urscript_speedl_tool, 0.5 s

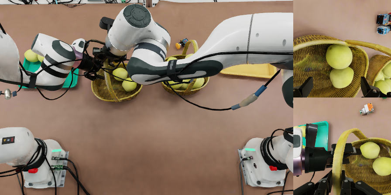R -181 660 415, -44 88 19, 90 44 6, 20. L -200 820 446, 63 78 5, 67 -57 46, 89. Camera 938, -1 94 35, 100 1 0

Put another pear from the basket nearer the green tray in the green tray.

speedl(in_tool([0.000, 0.000, 0.000, 0.00, 0.00, 0.00]), a=5) # right
rq_move(255) # right
speedl(in_tool([0.002, 0.000, 0.013, 0.00, 0.00, 0.00]), a=5) # left
rq_move(0) # left
